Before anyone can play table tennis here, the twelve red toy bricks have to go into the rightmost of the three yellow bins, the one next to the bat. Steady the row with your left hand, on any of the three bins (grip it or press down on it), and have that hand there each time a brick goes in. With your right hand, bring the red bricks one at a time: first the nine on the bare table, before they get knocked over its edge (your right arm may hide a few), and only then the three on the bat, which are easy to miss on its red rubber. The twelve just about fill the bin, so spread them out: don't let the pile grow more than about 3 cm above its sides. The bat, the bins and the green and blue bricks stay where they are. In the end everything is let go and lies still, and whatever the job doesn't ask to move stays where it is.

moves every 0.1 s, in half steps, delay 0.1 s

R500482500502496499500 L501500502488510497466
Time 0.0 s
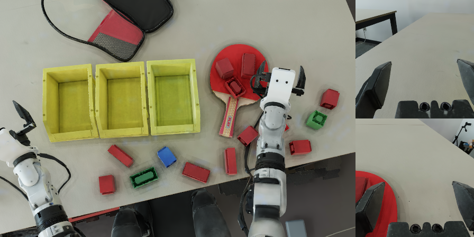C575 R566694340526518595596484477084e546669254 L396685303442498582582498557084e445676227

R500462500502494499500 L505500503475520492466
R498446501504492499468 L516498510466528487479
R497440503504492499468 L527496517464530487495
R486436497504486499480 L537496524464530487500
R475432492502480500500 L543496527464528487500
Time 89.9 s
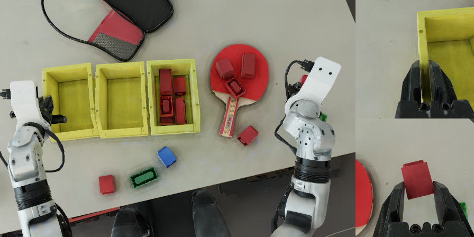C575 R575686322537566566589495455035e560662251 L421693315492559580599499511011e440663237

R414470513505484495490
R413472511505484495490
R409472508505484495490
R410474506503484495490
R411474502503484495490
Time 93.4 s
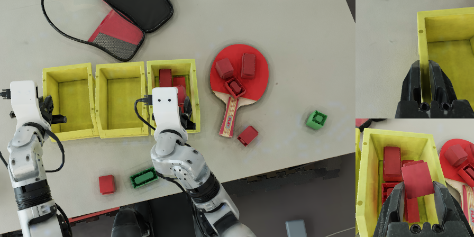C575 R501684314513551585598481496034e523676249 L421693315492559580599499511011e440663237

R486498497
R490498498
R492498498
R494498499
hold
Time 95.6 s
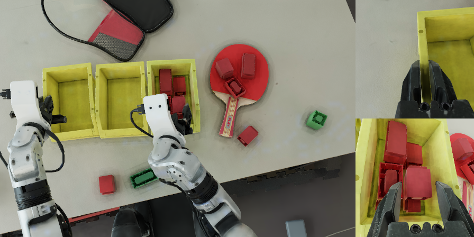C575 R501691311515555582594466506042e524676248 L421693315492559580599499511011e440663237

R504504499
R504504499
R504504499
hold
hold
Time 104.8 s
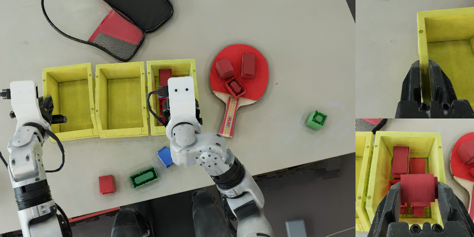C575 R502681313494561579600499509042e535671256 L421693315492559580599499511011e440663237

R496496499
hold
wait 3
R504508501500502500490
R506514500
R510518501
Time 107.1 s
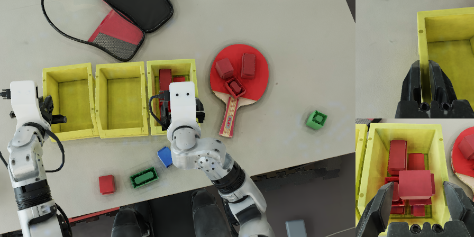C575 R502685313495560580600499507062e536673254 L421693315492559580599499511011e440663237

hold
R499476498499488498500
R495452497497478497500
R484448490497464497515
R479460486496458499515
R477476484496456499509
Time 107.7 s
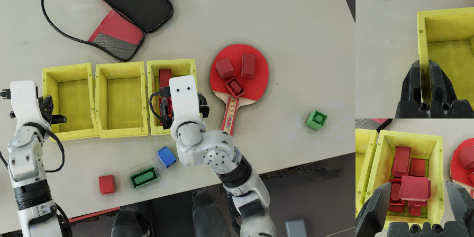C575 R502680313488561578599498516068e537670257 L421693315492559580599499511011e440663237

R473482483496454499500
R473488483496454499500
R475492483496454499500
R477498484496454499500
R481500487497456495500e538460512
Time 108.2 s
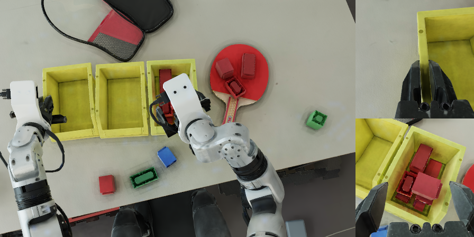C575 R498677309463564567586498550077e544664260 L421693315492559580599499511011e440663237

R479502486497456495500e538456512
R477504484497456497500
R472508480496456499500
R476506481498458500500
R469506476499458498500
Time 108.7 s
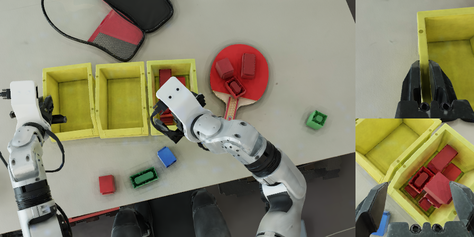C575 R494678306447567551568497574077e551657261 L421693315492559580599499511011e440663237

R465508468497458497500
R456512456497470497500
R454516447495482497500
R455510449497490497500
R463512449495500497500
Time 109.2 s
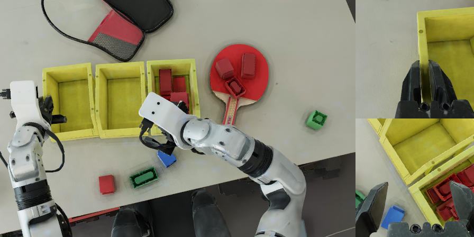C575 R485681296437570533545498589077e549655263 L421693315492559580599499511011e440663237

R467512452497510497500
R467508452494514499500
R473504460496518499500e467524493
R475506461497522497500e471520493
R471512451495526497500
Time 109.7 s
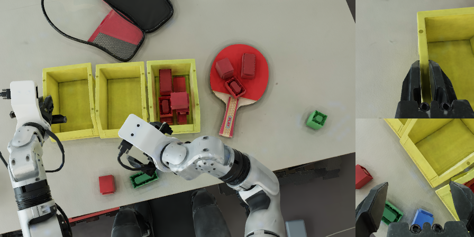C575 R478684287442572538552498585077e539663261 L421693315492559580599499511011e440663237

R460514440494528499500
R460518438494530499500
R459520436495530497500
R460518438495528497500
R474512456497520497500
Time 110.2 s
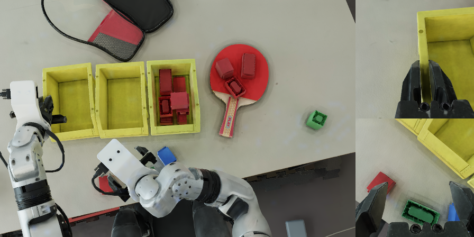C575 R469687275451574547569499572077e529670257 L421693315492559580599499511011e440663237

R479512468499512496500
R481512470499504496500
R475512467
R479512470
R481506477498500500500
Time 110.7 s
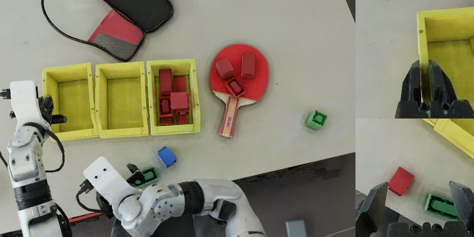C575 R464690267457576549574499567077e523669256 L421693315492559580599499511011e440663237

R484504483
R486504484
R486504482
R487502484498500500500
R487502486
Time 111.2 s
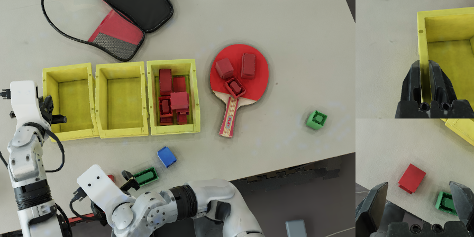C575 R461691264457576549574499567077e521668256 L421693315492559580599499511011e440663237

R491502487
R494502490
R497498495
R497498497
R497498497
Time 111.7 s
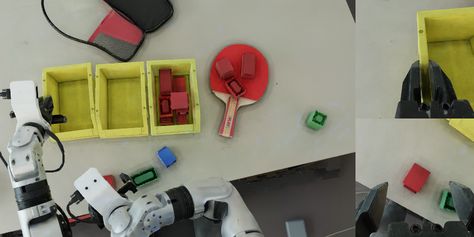C575 R460692263458576549575499567077e520668256 L421693315492559580599499511011e440663237

hold
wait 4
R492522508
R485546517
R482554520
R485550519500504498500
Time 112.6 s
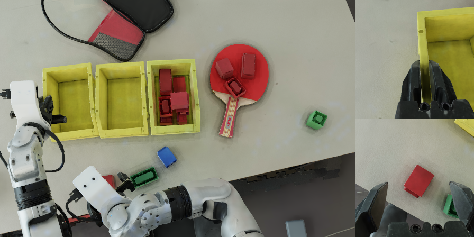C575 R458696264457577548574499567077e519668256 L421693315492559580599499511011e440663237

R488540515
R493536513
R498524508502502500474e501514488
R499512504502500500474e501512488
R500502502502500500478
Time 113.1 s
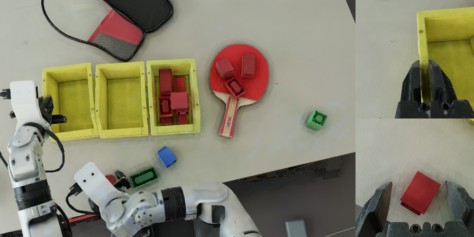C575 R456704266459577549575499566060e519669254 L421693315492559580599499511011e440663237

R499498504502500500491
R500500500500500500490
R500502500500500500492
R500502500500500500487
R500502498500500500487
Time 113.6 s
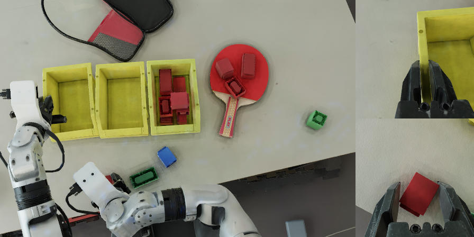C575 R456703267459577549575499566046e518670254 L421693315492559580599499511011e440663237

R500502498500500500460
R500502498500500500460
R500502498500500500460
hold
hold
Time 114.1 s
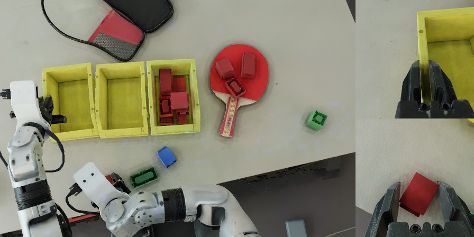C575 R456703267458576549575499566045e519670254 L421693315492559580599499511011e440663237

R503456505507498506490
R506412510515498512490
R522390535519498515490
R537394557519496515490
R548426570514496510490
R543448565509494506490e551478526
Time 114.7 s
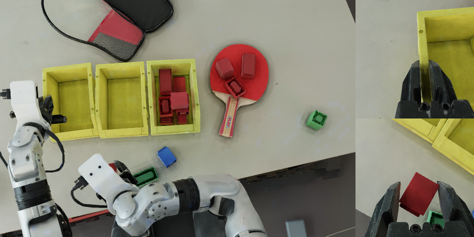C575 R462688274453568557575496566045e524666259 L421693315492559580599499511011e440663237

R538462561505494505490e547482516
R524472543505496503490
R529474547505496503490
R530474551505494503490
R544470569508498502490
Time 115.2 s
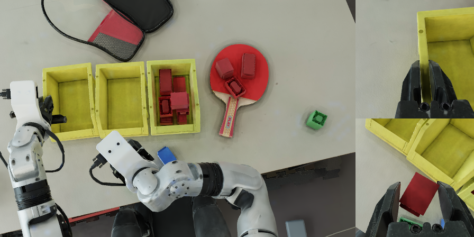C575 R469683285450565557572495569045e533663262 L421693315492559580599499511011e440663237

R525472548505498503490
R528470553506500501490
R532468560506500501490e521482505
R547464576508504500490e526476505
R532470554506504501490
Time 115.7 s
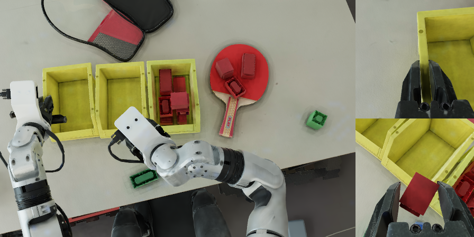C575 R477680295449564557570494571045e541657264 L421693315492559580599499511011e440663237

R537474557504508499490
R535468563502510499490
R548462580501516494490
R533470556501512496490
R534472554497516495490
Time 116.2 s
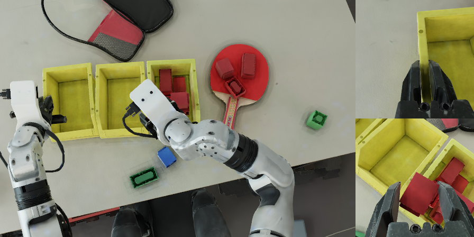C575 R485676307454566559574491567045e543652266 L421693315492559580599499511011e440663237

R540468562496522493490
R543466567496526491490
R545474565491530487490
R543478565487534484490
R547496568486538482490
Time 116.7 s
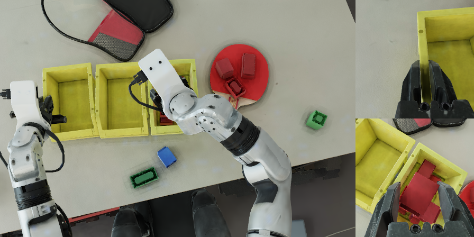C575 R492672319469572562583488555045e539645269 L421693315492559580599499511011e440663237

R550518562487540484490
R542520546493530488490
R527520530500518494490
R516520519503510497490
R505520514504506499490
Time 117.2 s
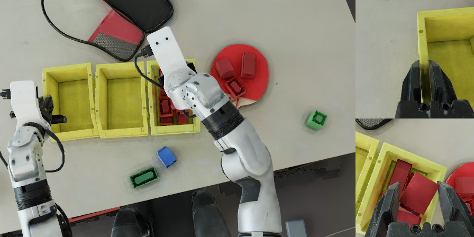C575 R499677327488580559590484540045e530639270 L421693315492559580599499511011e440663237

R503516511504506499490
R505510512504506499490
R505504512504506499490
R505502512504504499490
R503504511
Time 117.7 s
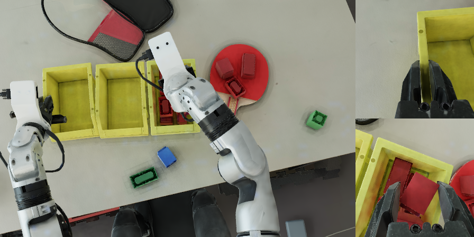C575 R499684328491580559592483537045e529642270 L421693315492559580599499511011e440663237

R503504511504504499490
R503502511504504499490
R504496509
R506490510
R504488509
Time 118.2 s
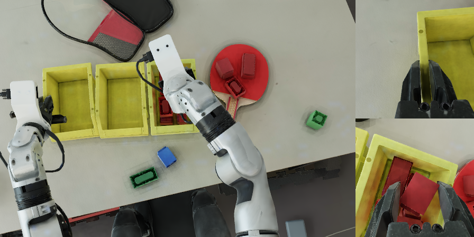C575 R499687328492580559592483536045e528643269 L421693315492559580599499511011e440663237

R502486509
R502486509
R502486509
R502486507
R502488507
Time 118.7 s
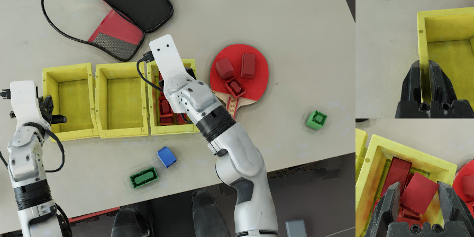C575 R499687329492580560592483535045e528643269 L421693315492559580599499511011e440663237

R499490504
R500494502
hold
hold
hold
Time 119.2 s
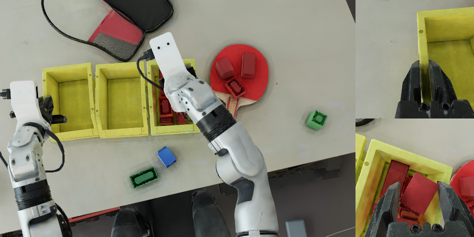C575 R500685330492579561592482535045e528643269 L421693315492559580599499511011e440663237

hold
R499506504502488492490
R500512506504476485490
R504510507504478485490
R503512505503484486490
R502512507502488490490
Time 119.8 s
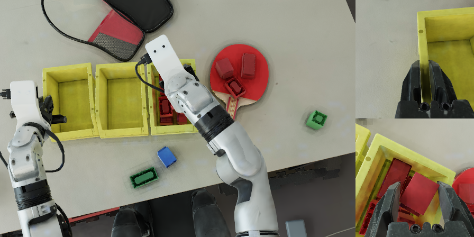C575 R499687330490579561587477544045e527642269 L421693315492559580599499511011e440663237

R504516507502488490490
R502516507502488490490
R503510505504492493490
R501506502501496494514
R502502500500498498512
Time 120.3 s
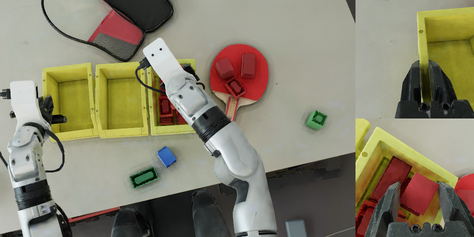C575 R499689331490578561582472550045e526643269 L421693315492559580599499511011e440663237

R504506499499500498510
R504502501
R502504499
hold
hold
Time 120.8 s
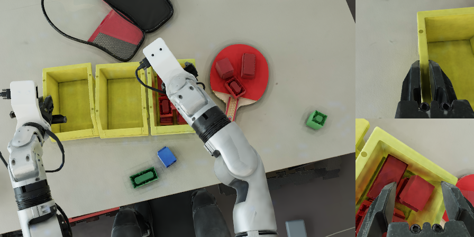C575 R499689331490578561581471551056e526643269 L421693315492559580599499511011e440663237

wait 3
R507460498
R513416497
R537420491496502509508
R554450483490502514508
R557476480490502516505
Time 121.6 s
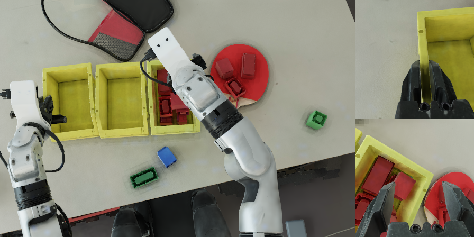C575 R505679331491578561582471549060e532638270 L421693315492559580599499511011e440663237

R551496478490502516500
R555512477489502518500
R561516481491502518500
R560514482491502518500
R555512485493502519500
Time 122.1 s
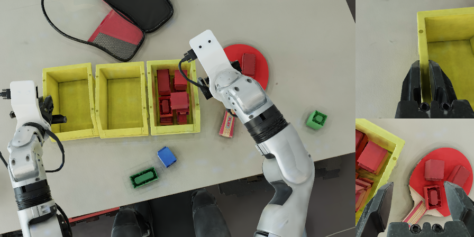C575 R522680327487582556586482547063e548638267 L421693315492559580599499511011e440663237

R553512487494502517500
R537508491497502514500
R528512495497502512500
R524518496497502512500
R523518498498504510500
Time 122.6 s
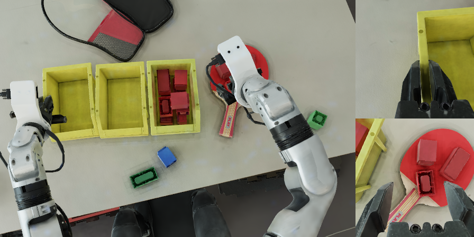C575 R531684324480583551588493547063e556639263 L421693315492559580599499511011e440663237

R523514500498504508500
R518510501499504506500
R518510501499504506500
R518510501499504506500
R516508500499504506500
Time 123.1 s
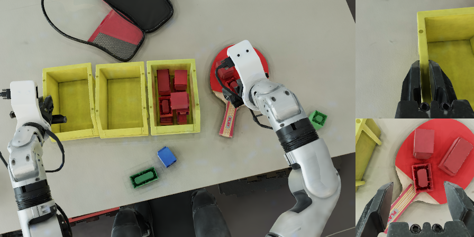C575 R535687323477584550589497546063e558640262 L421693315492559580599499511011e440663237

R516508500499504506500
R515506500
R512502503
R508498502
R506498501
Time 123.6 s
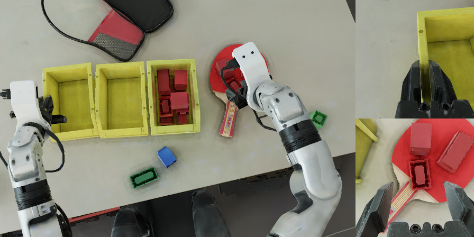C575 R537689323476584549589500545063e558641261 L421693315492559580599499511011e440663237

R503498503
R503498503
R503496503
hold
hold
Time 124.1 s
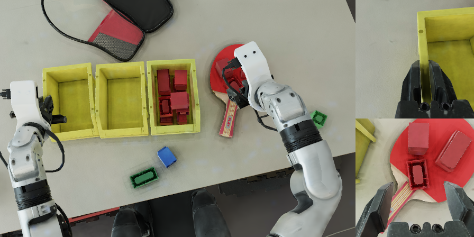C575 R537689323476584549590500545063e558641261 L421693315492559580599499511011e440663237

hold
hold
R496526507505500503500
R494552517511502505500
R490556522515502506500
R492542525515500504500
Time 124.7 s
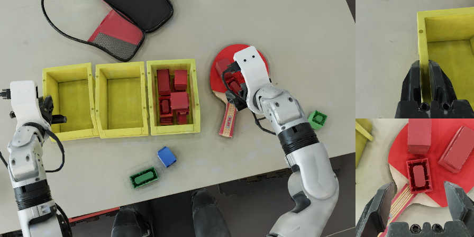C575 R537696324474582551590501544063e558644261 L421693315492559580599499511011e440663237

R493530521514500503500
R496528515510500502500
R496518509506500501460
R497508505502500500460
R498504500500498498460
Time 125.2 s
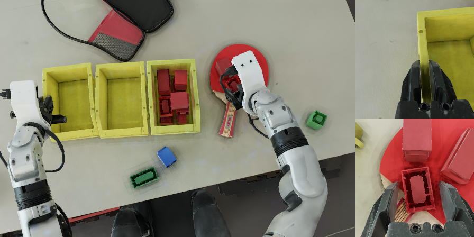C575 R536702327472577558591501542041e556650261 L421693315492559580599499511011e440663237

R499504498500498498470
R496502499500498498470
R497504497498498500470
R497462497
R497422497
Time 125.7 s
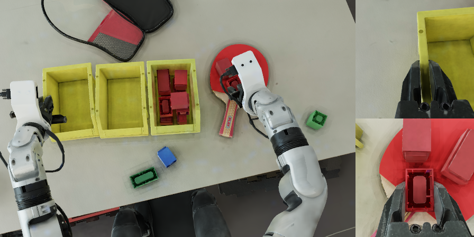C575 R536701327472577558590500543031e556649261 L421693315492559580599499511011e440663237

R489392501
R476388506501502504490
R455408513499510504490
R439428521497514503490
R424456524497516505490
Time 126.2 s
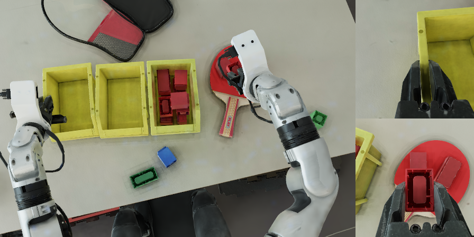C575 R531681330474577559591499541031e555640263 L421693315492559580599499511011e440663237

R430476523497520505490
R440488518499518506490
R435492512499518506490
R428496508501518504490
R427496504500516506490
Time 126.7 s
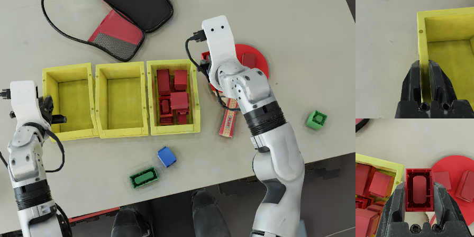C575 R516678334481578560596501529031e542639269 L421693315492559580599499511011e440663237

R429498496502516507490
R435500489502516507490
R432502485502514507490
R454498488501508504490
R465502491501508504490
